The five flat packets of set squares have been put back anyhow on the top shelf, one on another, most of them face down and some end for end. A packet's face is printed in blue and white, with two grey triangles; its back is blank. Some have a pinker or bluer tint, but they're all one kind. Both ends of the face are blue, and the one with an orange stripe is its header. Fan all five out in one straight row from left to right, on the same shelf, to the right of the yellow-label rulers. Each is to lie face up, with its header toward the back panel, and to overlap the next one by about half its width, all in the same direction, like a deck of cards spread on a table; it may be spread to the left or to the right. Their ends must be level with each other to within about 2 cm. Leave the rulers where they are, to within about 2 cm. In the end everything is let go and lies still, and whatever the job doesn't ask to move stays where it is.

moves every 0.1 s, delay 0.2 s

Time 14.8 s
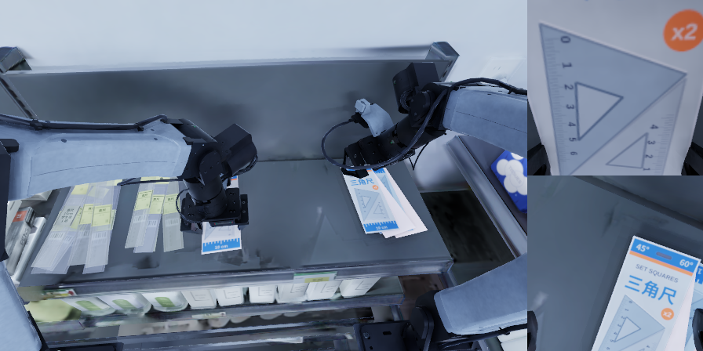C552 R558625355481594530590505542097 L481640322508600502599492508081

R518529490487515491500 L487518493497499507500
R511518493493507495500 L489514495497499506500
R507512494496504496500 L490511495498499506500
R505511494496502497500 L490510495498499505500
R504511493495501498500 L489510494497499506500
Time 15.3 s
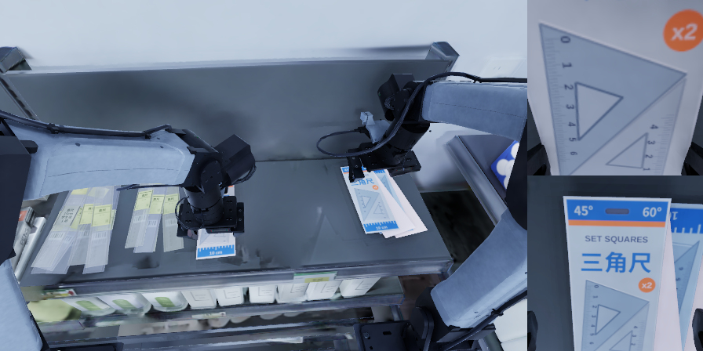C552 R565634354498599515599500516097 L479645321504600501600496507081

R504511493495500498500 L489508494497499506500
R503511493495500498500 L489506494497499506500
R503510493496500498500 L489505493497499506500
R502508494497500499500 L488505493497499506500
R501505496 L488505493496499506500
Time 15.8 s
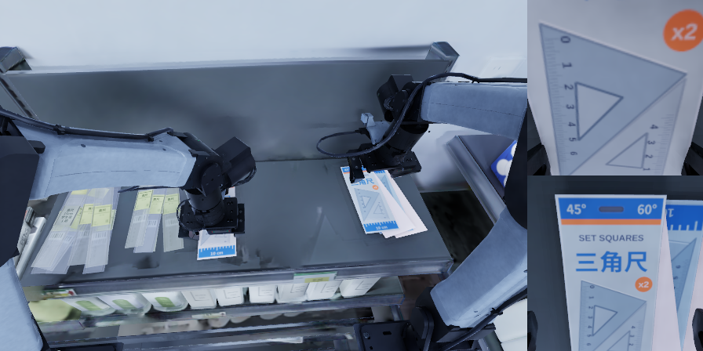C552 R566635354500599513599498515097 L479646322505600502600495507081

R501502499 L490504494497499505500
L492503494497499504500
L495500496498499503500
L496500497
L498500499
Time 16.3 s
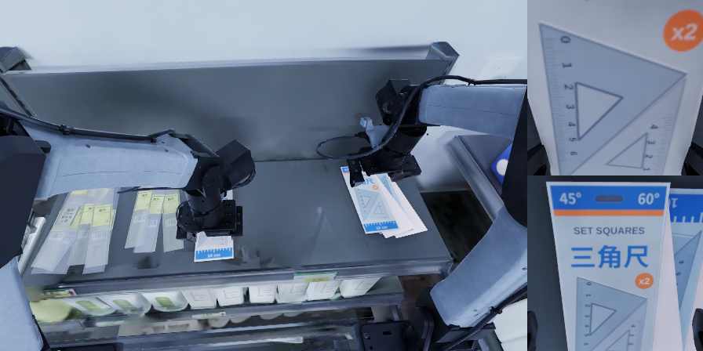C552 R566636353500599511599498515097 L477647321501600500600499507081

hold
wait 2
L502499501
L502499501
L502499501
L501499501
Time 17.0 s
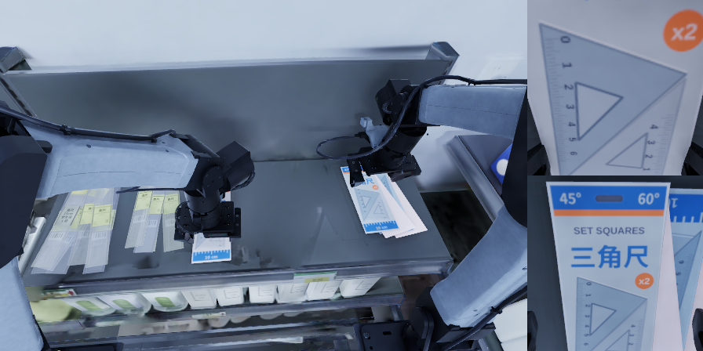C552 R566636353500599511599498515097 L476648320499600499600501507081

L501499501
L502499501
L502499501
L501499501
L501499501
L501499501
L501499501
hold
R499506496498501500500 L501499501500500499518
R499513493495502500500 L501499501500500499518
R499520490493502500500 L501499500500500499512
R500524490491502500500 L501499500
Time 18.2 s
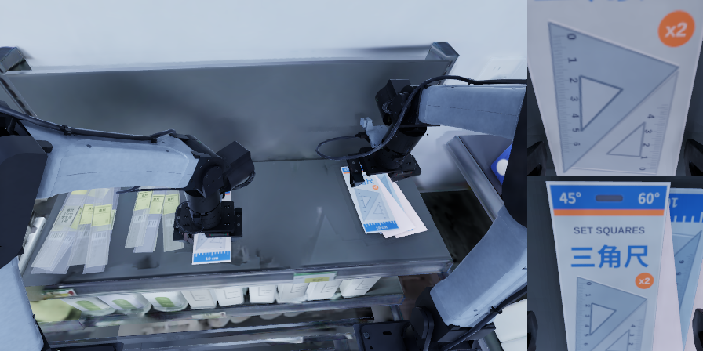C552 R566637353500599511599498515097 L476648320499600499600501508091

R500520491492502500500
R499516494494502500500
R499511495496502500500
R499509496497502500500
R499509495497502500500
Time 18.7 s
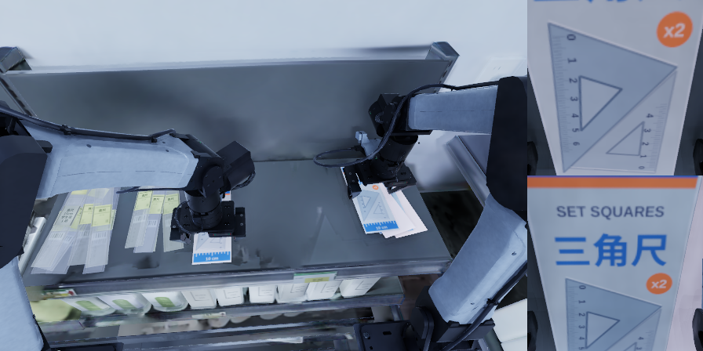C552 R566644349501600501599499515097 L476648320499600499600501508097

R500509495496502500500
R499507496497502500500
R499504497498502500500
R499504497498502500500
R499504497498502500500
